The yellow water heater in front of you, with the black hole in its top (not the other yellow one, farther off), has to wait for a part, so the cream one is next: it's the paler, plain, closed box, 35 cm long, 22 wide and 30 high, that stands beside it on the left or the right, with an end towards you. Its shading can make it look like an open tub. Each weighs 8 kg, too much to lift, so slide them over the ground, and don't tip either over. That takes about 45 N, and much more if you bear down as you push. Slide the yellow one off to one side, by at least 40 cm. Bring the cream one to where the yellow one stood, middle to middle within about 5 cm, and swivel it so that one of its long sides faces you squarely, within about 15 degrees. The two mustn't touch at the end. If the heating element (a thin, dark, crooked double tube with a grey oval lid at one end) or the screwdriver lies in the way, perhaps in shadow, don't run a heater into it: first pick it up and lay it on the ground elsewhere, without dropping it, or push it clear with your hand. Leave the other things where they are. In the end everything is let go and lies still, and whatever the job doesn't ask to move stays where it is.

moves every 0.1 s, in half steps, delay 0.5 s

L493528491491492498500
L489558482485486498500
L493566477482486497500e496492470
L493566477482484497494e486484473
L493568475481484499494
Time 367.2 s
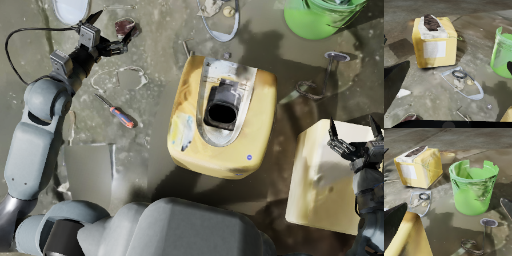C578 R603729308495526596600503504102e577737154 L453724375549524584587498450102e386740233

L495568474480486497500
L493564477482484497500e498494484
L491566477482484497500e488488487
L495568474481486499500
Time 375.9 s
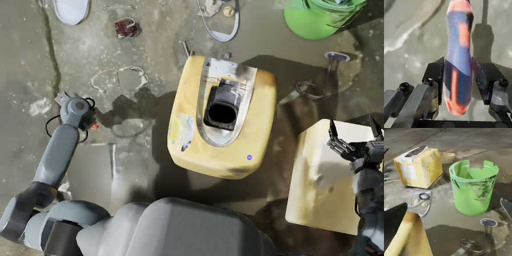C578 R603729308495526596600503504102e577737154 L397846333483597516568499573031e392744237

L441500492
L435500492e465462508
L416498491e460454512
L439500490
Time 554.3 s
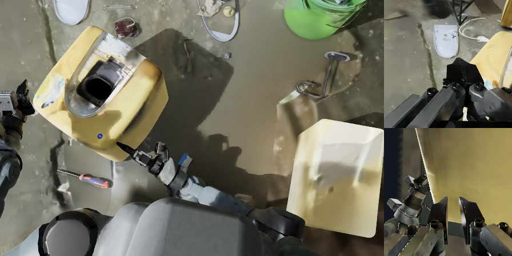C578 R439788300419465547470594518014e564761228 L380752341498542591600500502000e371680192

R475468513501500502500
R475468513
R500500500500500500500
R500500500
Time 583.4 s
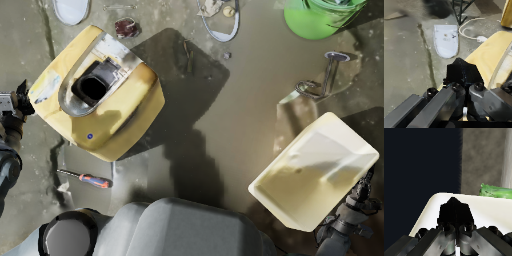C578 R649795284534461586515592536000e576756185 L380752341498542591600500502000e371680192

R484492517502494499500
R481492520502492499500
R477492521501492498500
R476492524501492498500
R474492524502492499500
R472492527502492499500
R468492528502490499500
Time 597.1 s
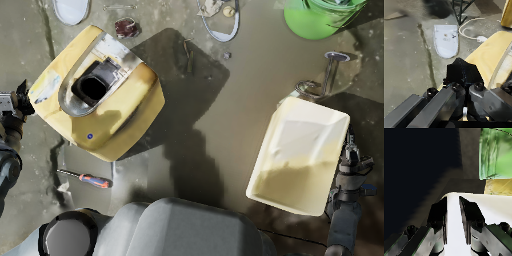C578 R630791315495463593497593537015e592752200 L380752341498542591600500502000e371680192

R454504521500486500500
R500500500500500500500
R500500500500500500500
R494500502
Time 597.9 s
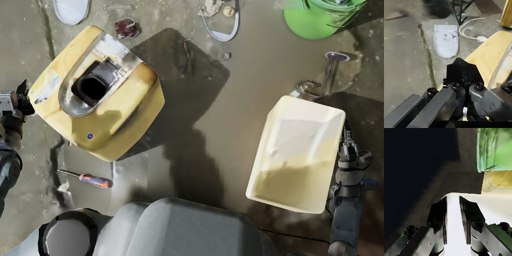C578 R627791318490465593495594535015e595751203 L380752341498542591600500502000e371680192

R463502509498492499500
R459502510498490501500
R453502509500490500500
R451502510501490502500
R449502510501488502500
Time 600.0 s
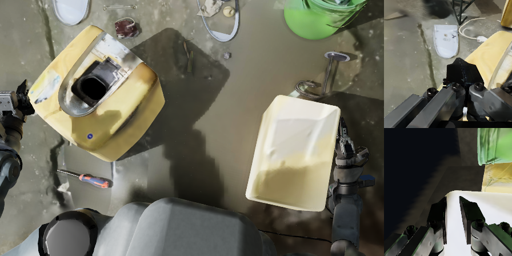C578 R623790320485465592494594535015e597750203 L380752341498542591600500502000e371680192

R447508517496486501500e508496506
R445506518496486501500e510494505
R443508518496486499500
R443506518496484499500
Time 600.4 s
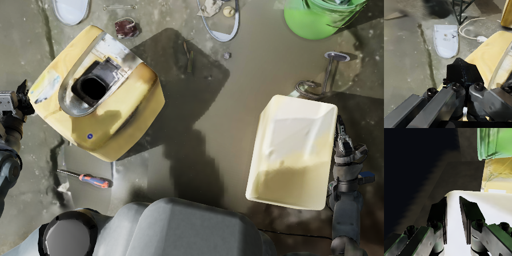C578 R621790322482465592493594535015e597750206 L380752341498542591600500502000e371680192

R442506517496484501500
R444506516496486499500
R442506517498486499500
R500500500500500500500
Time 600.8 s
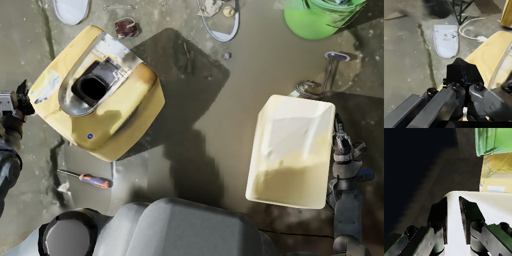C578 R619790324479466592492594533015e599748206 L380752341498542591600500502000e371680192

R500500500500500500500
R503502495
R503502495
R501502498
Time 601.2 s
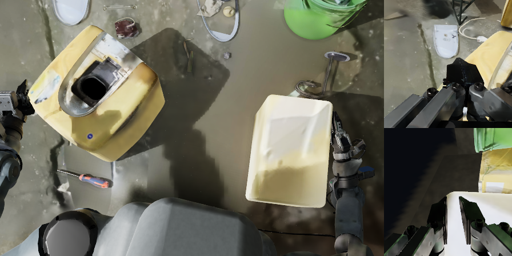C578 R617790325476468592491595531015e600748207 L380752341498542591600500502000e371680192

hold
hold
R510500497
R515500496
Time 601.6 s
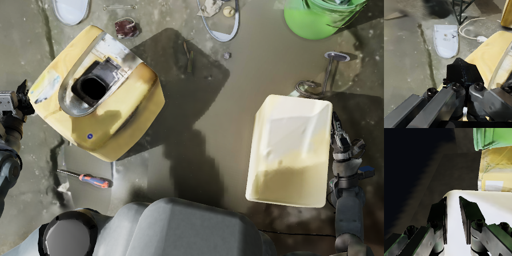C578 R617791325475468591491595531015e600748207 L380752341498542591600500502000e371680192

R514506506498502499500
R508512514495502497500
R493506512
R481502507
R472500504501496502500
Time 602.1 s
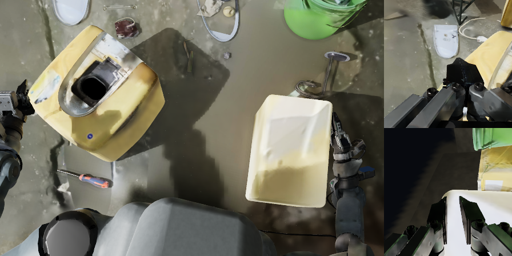C578 R618791324475468591491595531015e600748208 L380752341498542591600500502000e371680192

R468502503501492502500
R463502502501492502500
R457502504501490502500
R456502504501490502500e504496507
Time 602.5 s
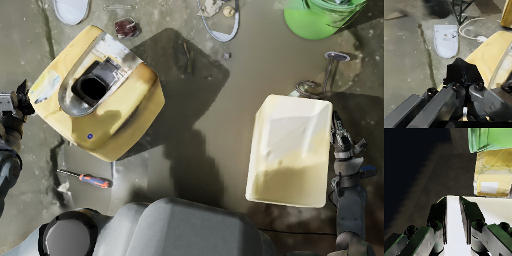C578 R618792326475471592492596528015e601747209 L380752341498542591600500502000e371680192

R453502503501490502500e504496507
R451504504501488502500
R449504504501488504500
R449504504501490502500
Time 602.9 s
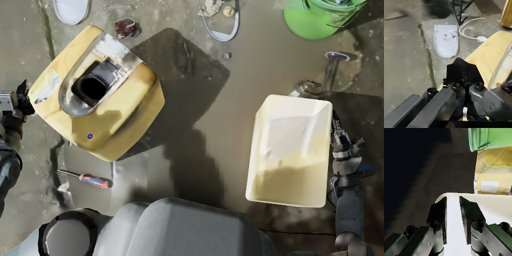C578 R617792327475470592492595529016e601747208 L380752341498542591600500502000e371680192

R449504504501490502500
R450506506501488504500
R450506506501488504500
R448506509501488502500
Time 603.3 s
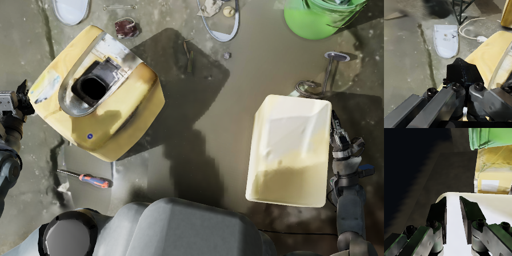C578 R616792327474470592492595529016e602747209 L380752341498542591600500502000e371680192

R446506509499488502500
R446506509499488502500
R445506512501488502500
R445508512501486502500
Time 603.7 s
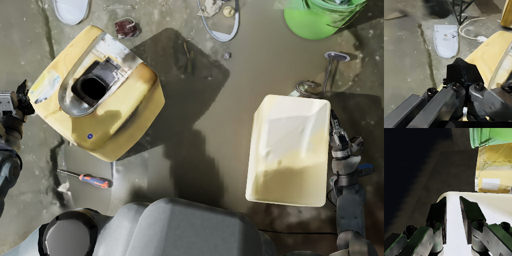C578 R615792327473470591491595529016e602747209 L380752341498542591600500502000e371680192

R443508512499486502500e499500519
R500500500500500500500
R500500500500500500500
R503500495
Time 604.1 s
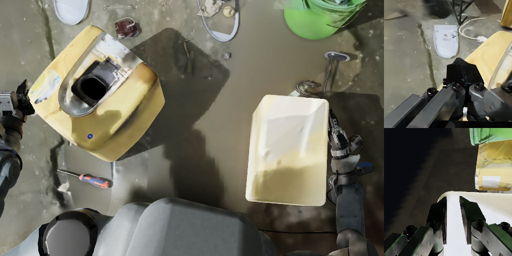C578 R614792328471470591491595529016e602747210 L380752341498542591600500502000e371680192

R503500495
R503502497
hold
hold
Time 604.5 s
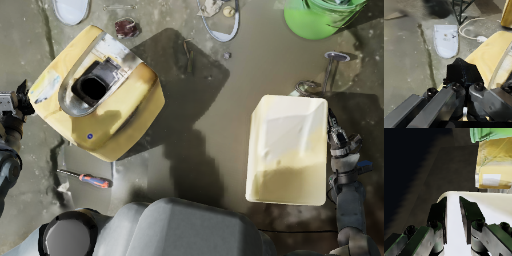C578 R613792328470470590490595529015e603746212 L380752341498542591600500502000e371680192

hold
hold
R482500501500498500500
R463502502500494500500
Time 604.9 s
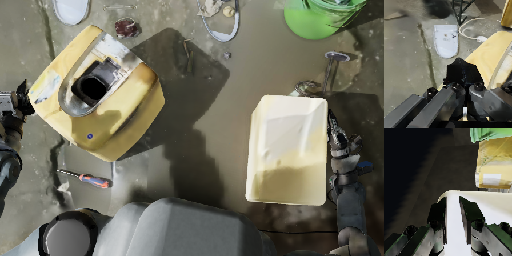C578 R614792327470469590490595529015e603746212 L380752341498542591600500502000e371680192

R463502500501494502500
R457504502501492502500
R454504501499490502500
R451504502499490502500
R451504502501490504500
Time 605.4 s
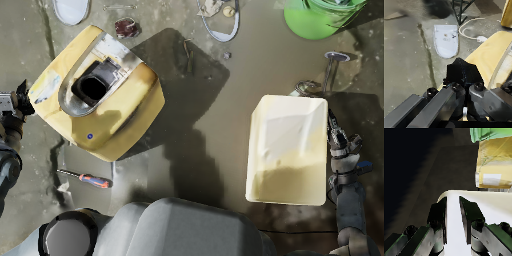C578 R613792328470469590490595529015e603746212 L380752341498542591600500502000e371680192

R450506500501490504500
R451506502501490502500
R449506502501488502500
R447506503499488502500
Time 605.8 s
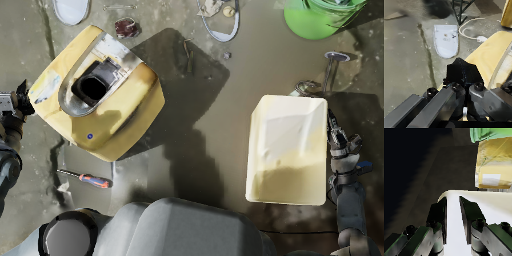C578 R613792328470470591491595529016e603746211 L380752341498542591600500502000e371680192

R447508505499488502500
R447508505499488502500e499500513
R449508504501488502500
R447508505499486502500
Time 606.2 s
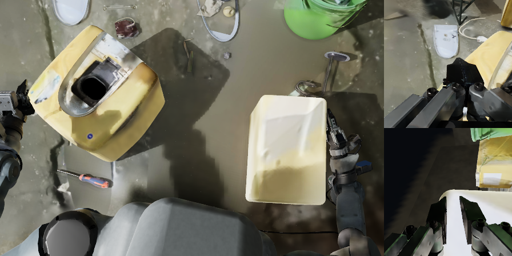C578 R612791328470469590490595529016e603746211 L380752341498542591600500502000e371680192

R450510506499488502500
R446510507498488501500
R444508508496486501500
R439508511494484500500
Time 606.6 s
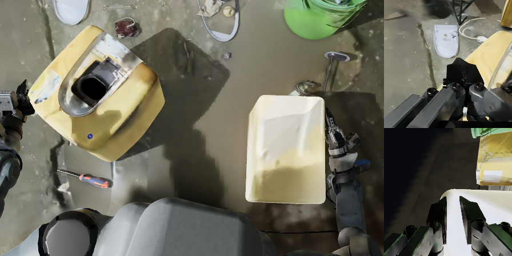C578 R610791329468469590489595529016e603745212 L380752341498542591600500502000e371680192

R437508512494484500500
R440508509496486499500
R441508506496486501500
R459508503496490501500
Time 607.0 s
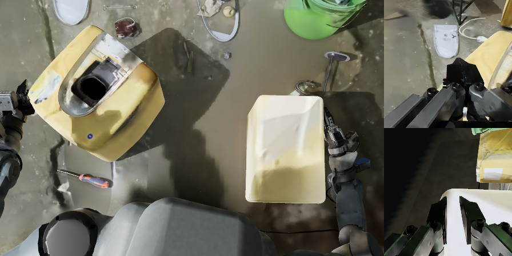C578 R610791329466469589489595528015e604745213 L380752341498542591600500502000e371680192

R471506502498494501500
R478506502498496501500
R484506502498498499500e507494502
R488506501e507494502
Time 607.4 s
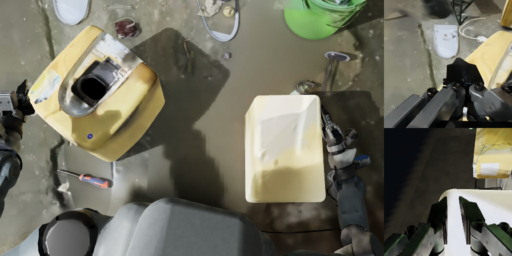C578 R607791331463472589489596525015e605744213 L380752341498542591600500502000e371680192

R494506502498498499500
R501504502
R504504501500502500500
R504502501
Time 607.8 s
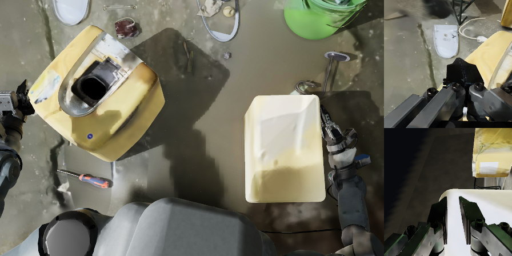C578 R607791331463473589489596525015e606744213 L380752341498542591600500502000e371680192

hold
hold
hold
hold
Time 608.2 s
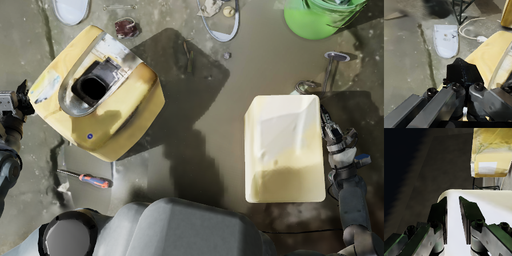C578 R607792331462474589489597524015e606743213 L380752341498542591600500502000e371680192

hold
hold
R513504473498498499500
R526508447493498496500
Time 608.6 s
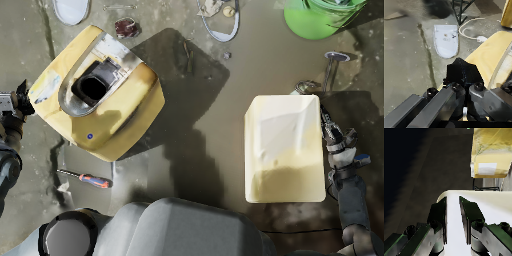C578 R607792331463474589489596524015e606743213 L380752341498542591600500502000e371680192

R536512431490498495500
R522506454
R503504453496496499500
R493504440495496497500
R497508424493498496500
R493504448
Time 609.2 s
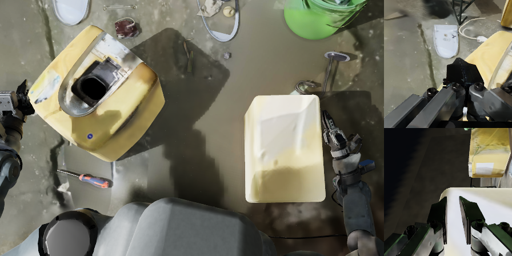C578 R611793325462477590491597521015e609741209 L380752341498542591600500502000e371680192

R493504448496496499500
R495504439495496497500
R496508426493496496500
R493504448
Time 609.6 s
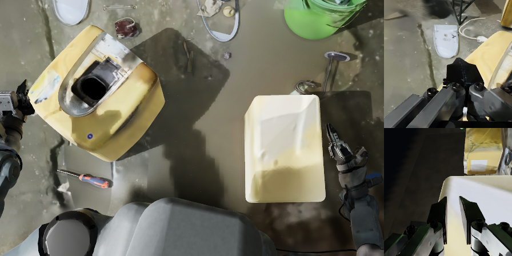C578 R613794313460481590492598518015e612737201 L380752341498542591600500502000e371680192

R493504448495498497500
R493504438495498497500
R493508425493496496500
R494506450493498498500
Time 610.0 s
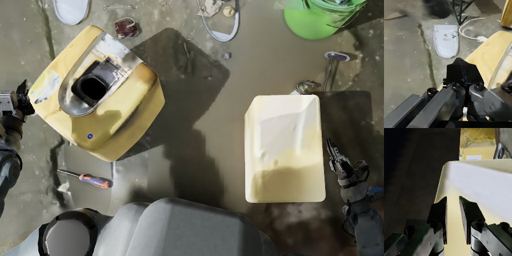C578 R612795301459485590494599514015e615732193 L380752341498542591600500502000e371680192

R494504450493498498500
R490506436493496498500
R492508423493496498500
R493506448495498497500
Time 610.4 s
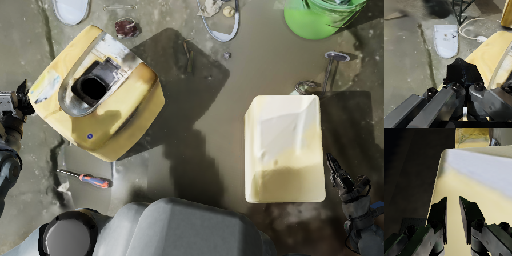C578 R611796289457489590496599511015e617726186 L380752341498542591600500502000e371680192

R493506452493498498500e496484472
R494504452495498497500e496484470
R496504451495498497500
R495502462
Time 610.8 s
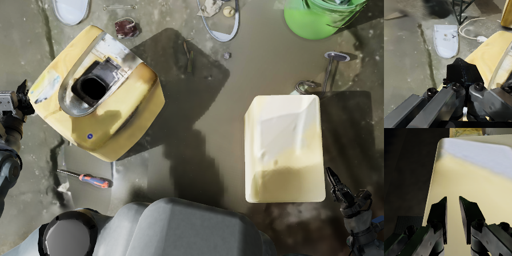C578 R610797278456493589498600507015e619721181 L380752341498542591600500502000e371680192

R497502470496498499500
R497504474
R497502482e494496485
R491502490498498501500e489504484
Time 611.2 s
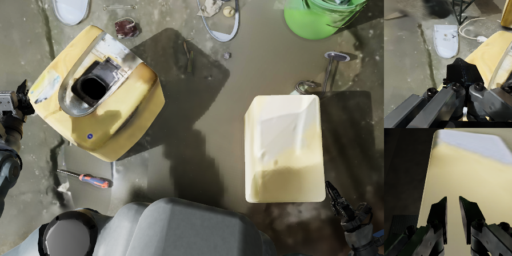C578 R609798267455497589500600503015e619717176 L380752341498542591600500502000e371680192

R488502495498496501500
R486502496
R489502497
R487504498501498502500
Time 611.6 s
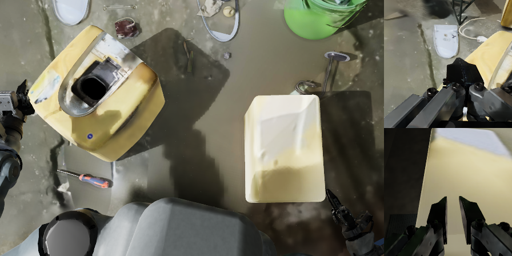C578 R609799261454499589500600501015e619715174 L380752341498542591600500502000e371680192

R484506496499496502500
R489504497
R496500499e496502493
R496500499e496502493
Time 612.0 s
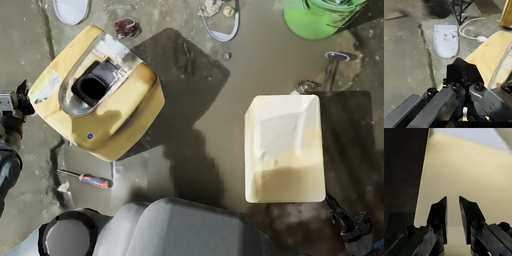C578 R607799260453500588500600500015e618715172 L380752341498542591600500502000e371680192

hold
R496500501
R496500501
R496500499
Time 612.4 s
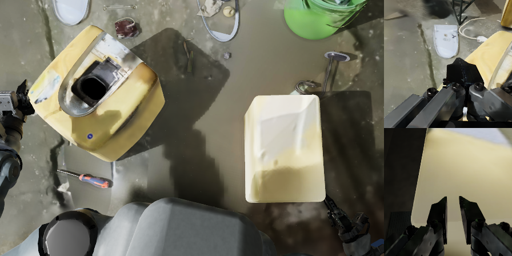C578 R606800260452500588499600500015e618716172 L380752341498542591600500502000e371680192

R496500499
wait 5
R486502494501496502500
R476504488501494502500
R471504487499494504500
R467504487499494504500
R465504485499492504500
R460506482500492506500
R460506482500492506500e488508487
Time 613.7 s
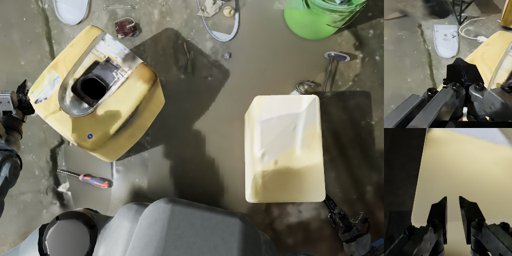C578 R606800260451500587500600500015e617716172 L380752341498542591600500502000e371680192

R460506484497494505500
R465506485
R462504484
R460504482
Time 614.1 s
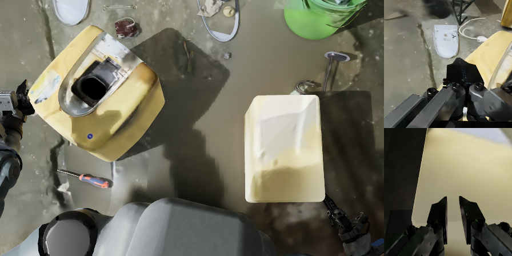C578 R605799259451499587499600500015e617716171 L380752341498542591600500502000e371680192

R460504482
R460504482499496502500e486504481
R460502482e483504478
R455502480501498504500
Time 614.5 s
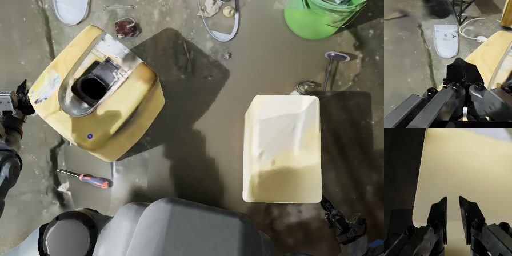C578 R602799258450499587498600500015e616716170 L380752341498542591600500502000e371680192

R452502478502496506500
R450502479502496508500
R450502479504496505500
R448502479504498505500
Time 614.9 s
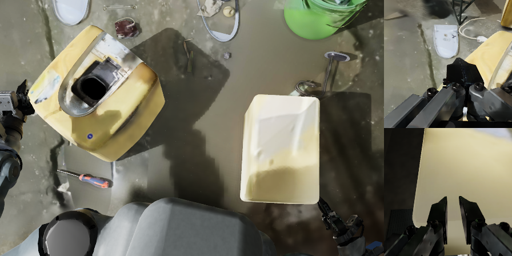C578 R600799257451500587499600500015e615716168 L380752341498542591600500502000e371680192

R446502480504498507500
R446500480504500507500e470516475
R447500482504502507500e467514472
R447500482504502505500
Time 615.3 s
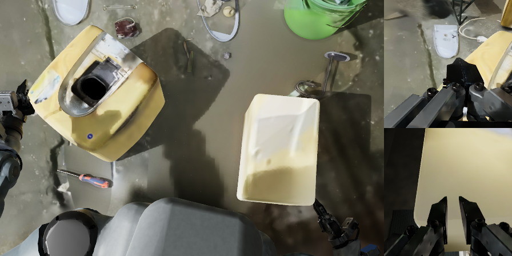C578 R596799255452497587498600502015e613716165 L380752341498542591600500502000e371680192

R449500483504502505500
R449498483504500505500
R449498483502500506500
R448498486e470506475
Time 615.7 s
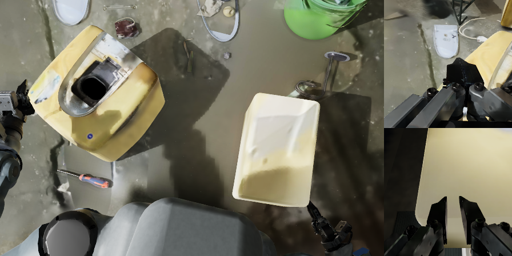C578 R592799253455493589496600506015e610718162 L380752341498542591600500502000e371680192

R448498486e469508473
R450498485501498504500
R451498487
R449496488503498503500
